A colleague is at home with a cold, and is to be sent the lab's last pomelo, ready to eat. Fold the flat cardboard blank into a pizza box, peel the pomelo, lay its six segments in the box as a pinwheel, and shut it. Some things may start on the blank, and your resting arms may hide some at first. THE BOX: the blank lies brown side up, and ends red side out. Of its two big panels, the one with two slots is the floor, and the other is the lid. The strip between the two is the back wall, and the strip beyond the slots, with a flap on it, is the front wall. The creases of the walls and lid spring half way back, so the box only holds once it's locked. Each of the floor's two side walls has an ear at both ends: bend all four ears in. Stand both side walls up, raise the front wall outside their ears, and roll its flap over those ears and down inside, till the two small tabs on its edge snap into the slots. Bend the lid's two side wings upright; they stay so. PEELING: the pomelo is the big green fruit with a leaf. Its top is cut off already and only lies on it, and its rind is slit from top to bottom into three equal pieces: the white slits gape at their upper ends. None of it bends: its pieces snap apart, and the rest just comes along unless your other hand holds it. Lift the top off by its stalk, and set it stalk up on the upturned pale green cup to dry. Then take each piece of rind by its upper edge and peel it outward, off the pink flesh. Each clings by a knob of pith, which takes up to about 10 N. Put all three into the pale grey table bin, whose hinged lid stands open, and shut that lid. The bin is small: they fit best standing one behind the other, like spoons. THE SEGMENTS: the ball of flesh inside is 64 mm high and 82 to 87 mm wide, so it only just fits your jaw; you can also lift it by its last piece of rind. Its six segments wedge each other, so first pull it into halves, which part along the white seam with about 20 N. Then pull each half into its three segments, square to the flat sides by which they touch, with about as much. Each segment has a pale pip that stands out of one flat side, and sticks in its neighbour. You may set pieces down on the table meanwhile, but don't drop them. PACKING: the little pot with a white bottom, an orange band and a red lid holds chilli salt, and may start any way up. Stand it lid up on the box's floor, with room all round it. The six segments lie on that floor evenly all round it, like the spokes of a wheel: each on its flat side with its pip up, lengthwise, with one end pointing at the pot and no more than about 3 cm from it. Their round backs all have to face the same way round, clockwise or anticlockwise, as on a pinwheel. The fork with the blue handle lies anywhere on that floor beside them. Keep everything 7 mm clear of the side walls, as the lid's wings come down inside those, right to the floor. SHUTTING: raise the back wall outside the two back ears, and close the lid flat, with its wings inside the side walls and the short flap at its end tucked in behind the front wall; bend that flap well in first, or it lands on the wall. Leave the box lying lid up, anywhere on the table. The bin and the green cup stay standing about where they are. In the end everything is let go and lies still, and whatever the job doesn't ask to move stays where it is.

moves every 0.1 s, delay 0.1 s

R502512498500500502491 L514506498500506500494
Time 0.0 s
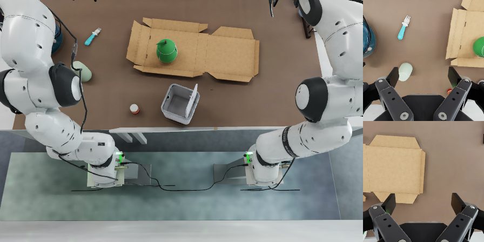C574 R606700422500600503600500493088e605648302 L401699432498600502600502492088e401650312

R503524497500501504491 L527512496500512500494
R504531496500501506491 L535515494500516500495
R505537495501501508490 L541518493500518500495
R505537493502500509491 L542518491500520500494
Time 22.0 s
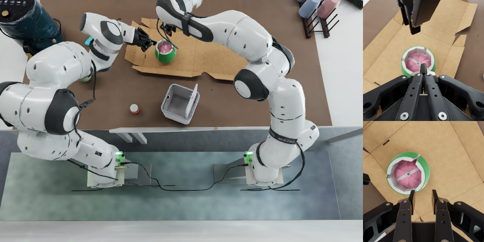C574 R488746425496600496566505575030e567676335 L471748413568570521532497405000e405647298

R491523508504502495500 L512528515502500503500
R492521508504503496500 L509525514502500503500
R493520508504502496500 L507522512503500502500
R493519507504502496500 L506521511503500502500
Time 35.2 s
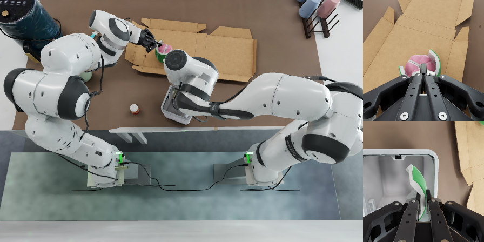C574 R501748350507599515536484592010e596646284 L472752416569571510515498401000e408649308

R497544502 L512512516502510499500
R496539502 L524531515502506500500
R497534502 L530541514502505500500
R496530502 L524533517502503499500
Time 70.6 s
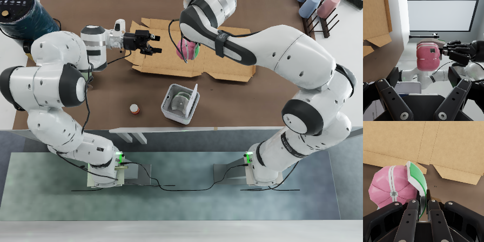C574 R517715389509600500599491510010e591648300 L480726397599500486500400500088e404651313

R499501499
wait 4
R498500499
R498500499 L508497500501500501500
L517495500501499502500
L516495500
L519494499
L518494498501500502500
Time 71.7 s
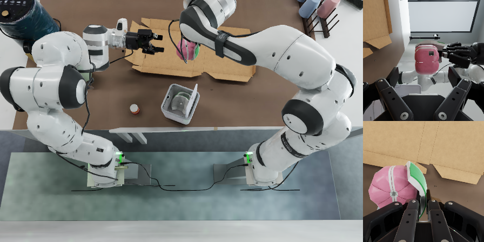C574 R517715389509600500599491510010e591648300 L484724397599501487501400499088e405650311

L517495499501499502500
L513497499
L511497499
L510498499501500502500
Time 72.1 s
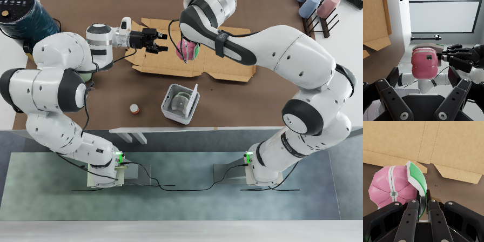C574 R517715389508600499599492510010e591648300 L488723397599503488503400499088e406650310

L510498499
L511498499
L511497500
L511497500501500501500
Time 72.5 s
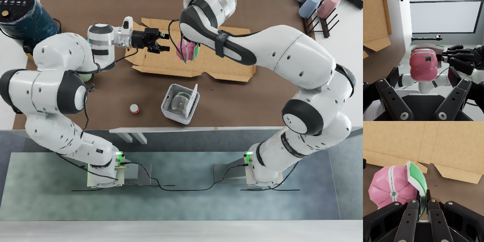C574 R517715389508600499599492510010e591648300 L491722396599504488504400498088e406649308

L508498501
L506499501
L504499501
L503500501
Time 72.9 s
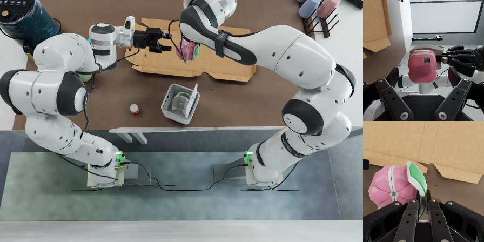C574 R517715389508600499599492510010e591648300 L492722396599505489505400498088e406649308

L503500501
L503500501
L503500501
L502500501
L501500502
L500499502
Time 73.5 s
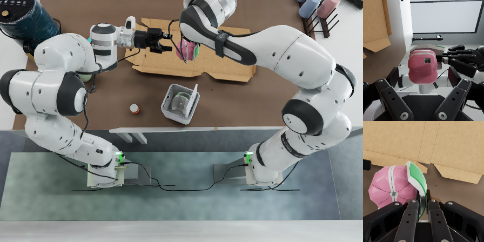C574 R517715389508600499599492510010e591648300 L493722396599505488505400498088e406649308

L499499503
L499499503
L499499503
L499499503
L499499503
L499499503
L499500502
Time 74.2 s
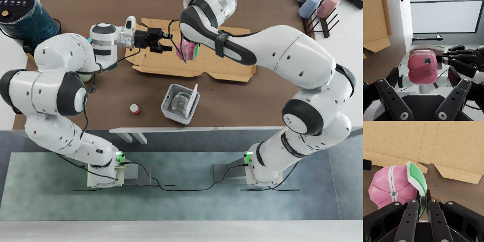C574 R517715389508600500599492510010e591648300 L493722396599505489505400497088e406649308

hold
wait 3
L508502499499500501500
L515504497
L522504497
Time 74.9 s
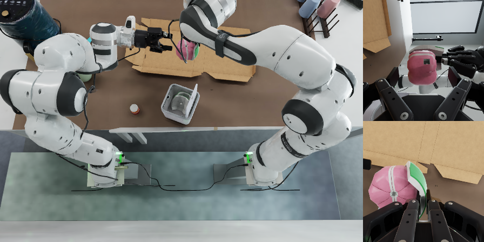C574 R517715389508600500599492510010e591648300 L494722396599505489505400498088e406649308

L526503497
L528504497
L529504498
L521504500
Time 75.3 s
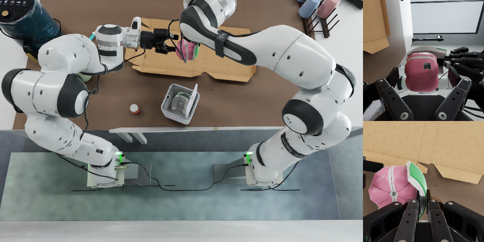C574 R517715389508600500599492510010e591648300 L500722395599506489506400498088e407649307

L513504502
L506505503
L503505504
L503504503500499500460
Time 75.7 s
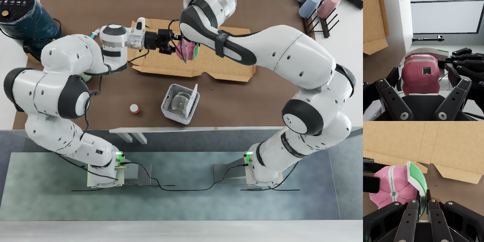C574 R517715389508600500599492510010e591648300 L504722394599506489506400498088e408649308

L503503503500499500460
L503502502500500500460
L503502500500500500460
L503501500500500500460
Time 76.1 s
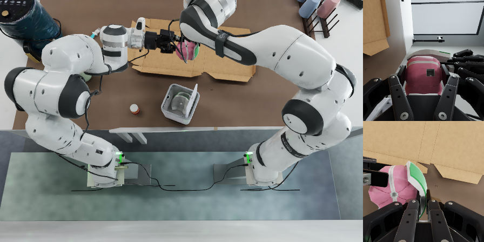C574 R517715389508600500599492510010e591648300 L504723395599506490506400498064e409649308

L503501500500500500460
L503501499500500500460
L503501499
L503501499
L503501499
L503501499
L503501499
L503501499
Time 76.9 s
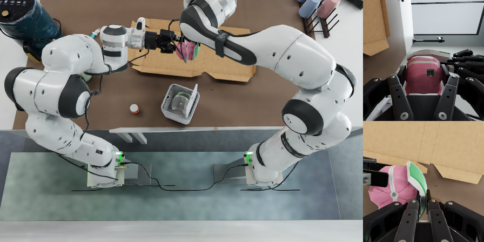C574 R517715389508600500599492510010e591648300 L504723395599506490506400498064e409649308

L502501499
L502501499
R503500500500500503490 L500501499
R507501501499500507490 L498501499
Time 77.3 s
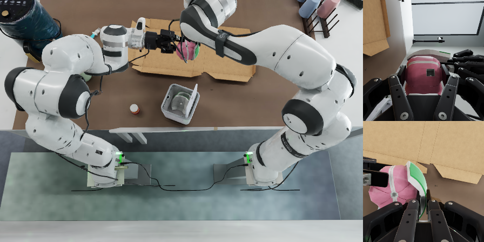C574 R517715389508600499599492510010e592648300 L504723395599506490506400498064e409649308

R511501501499500510490 L496500498
R515501501499500513490 L494500498
R518500501499501513490 L492500497
R521499501500501513490 L490500497
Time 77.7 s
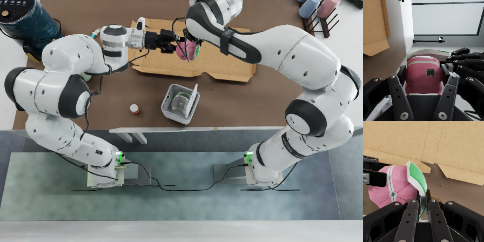C574 R518716390498600497599502510010e595648298 L504723395599506490506400498064e409649308

R524498502500501511490 L490500497
R527497502500501510490 L489500497
R531497503501501508490 L489501497
R534497503501501506490 L488502497
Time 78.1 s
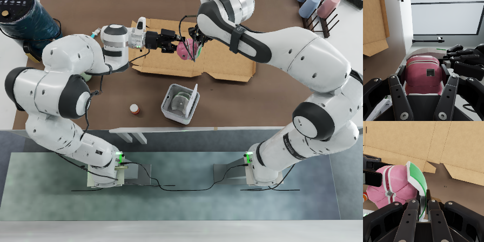C574 R520717390488599495599512510010e599647295 L505722395599506490506400498064e409649308

R530491490502493501490 L486504497
R523486476503485497490 L486504497
R512485461503479494490 L491502495493501500490
R508486453504476491490 L495501493485500499490
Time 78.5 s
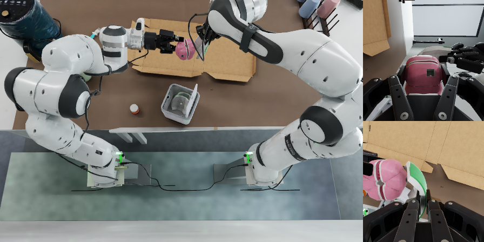C574 R526713389485599496597516518010e603646291 L503724396599506491506400500064e409649308

R505487448504475490490 L497501493478499499490
R501487443503473490490 L497502496475498500490
R494487440502472491490 L498501500474496500490
R488487441503472492490 L499500502473495499490
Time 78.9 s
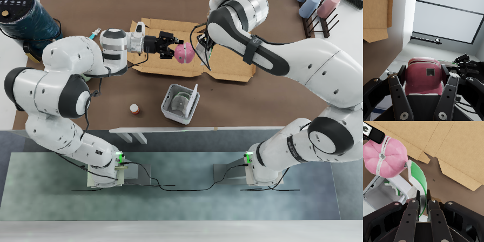C574 R526707376494600499590506544011e607646285 L503726392599504489507403525065e409649308

R484491445503474492490 L500500503475494499490
R480495451505477492490 L500500502477495499490
R483500463505481492490 L501500499481497499490
R483504470505483492490 L502499497482497499490
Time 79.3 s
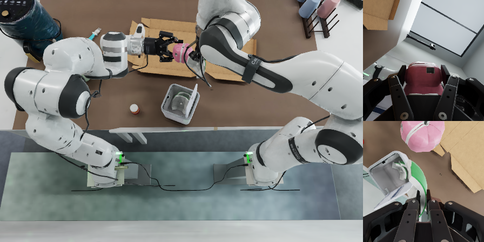C574 R517703360498600501576501565011e608646281 L503727392600502493505412548064e409649308

R481506473505484492490 L503499497482497498490
R478506475506484493490 L503499497482497498490
R484506483505488493490 L502498497487498499490
R480506484505488494490 L502498497487498499490
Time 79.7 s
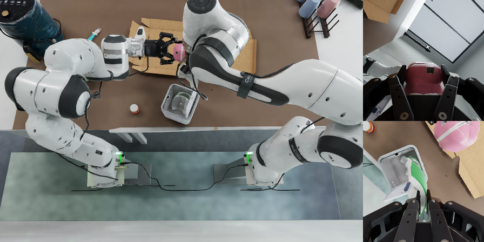C574 R510703351500600504566497575011e608646280 L503728392600501495504421561064e409649308

R475506485505487494490 L502498498486498499490
R469506483506485493490 L502498497484497499490
R473505489506488494490 L502497497487498499490
R471510490506488494490 L502497496486498499490
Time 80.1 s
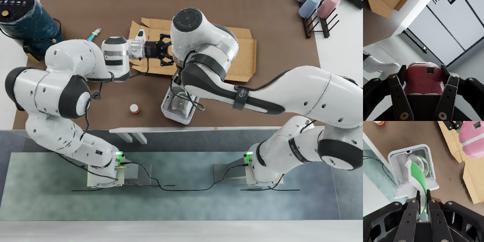C574 R502704342502600508554492584010e606646280 L503729391600500497503432573064e409649308

R470515490505488495490 L502497496485498499490
R467519488505486495490 L502497496483497499490
R474531493505490495490 L502497495483497499490
R483540499504493496490 L502497495482497499490
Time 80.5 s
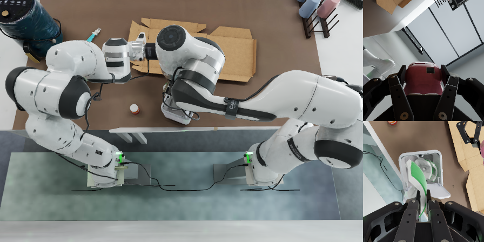C574 R495708336503599511545489589010e603646281 L504730391600500498501442582064e409649308

R491548504504496496490 L502496494482497499490
R498540507503498496490 L501495495487498499490
R502538507503499497490 L501494495489498499490
R502534506503499497490 L500493495490498499490
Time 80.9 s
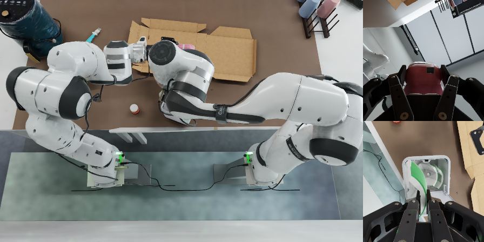C574 R491719335504599511541488590011e599646283 L505732390600500500500457590064e409649308

R503532506504500498490 L500493495490498499490
R503530505504500498490 L500492495491498499490
R502526505504500498490 L500492495492498499490
R502523505504500497490 L500491495494498499490
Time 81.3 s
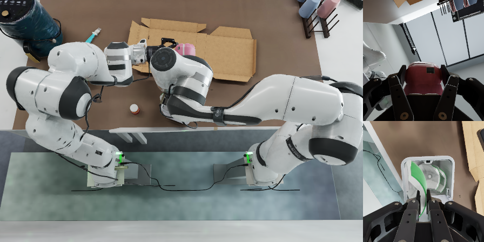C574 R491726335504599511540488591011e599646283 L505733390600500502498466594064e410649308

R502519505503501497490 L500491495495498499490
R501517505503501498490 L500490495496499499490
R501513505503501498490 L500491494489498499490
R501510505503501498490 L501493493482497499490
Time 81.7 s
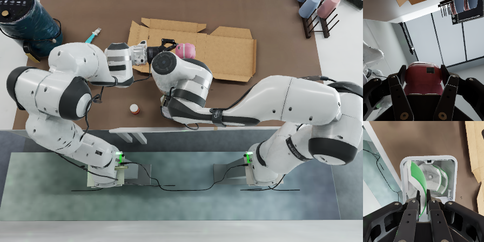C574 R491731335504599512540488591011e599646283 L505733390600500503497473596064e410649308

R501508505503501498490 L501494492477496499490
R501507506503501498490 L501495490475496499490
R501507506503501498490 L500492491482497499490
R501507505503501498490 L499490493490498499490
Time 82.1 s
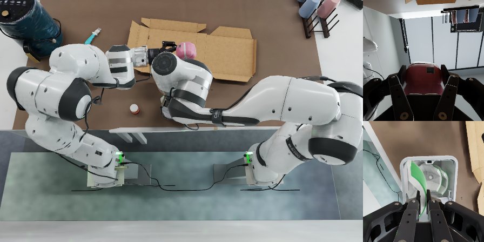C574 R491731335504599512540488591011e599646283 L506735389600501506494497600064e410649307

R501507505503501498490 L498489494496499499490
R501507505503501498490 L498488496
R501507505503501498490 L498489496
R501507505503501498490 L498489496
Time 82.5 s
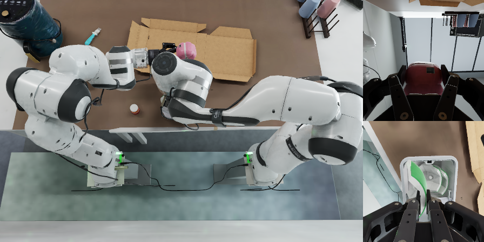C574 R491731335504599512539488591011e599646284 L506735389600501506494500600064e410649306

R500507505503501498490 L498489496
R500505503502501498490 L498489496
R499503501 L498489496
L498489496
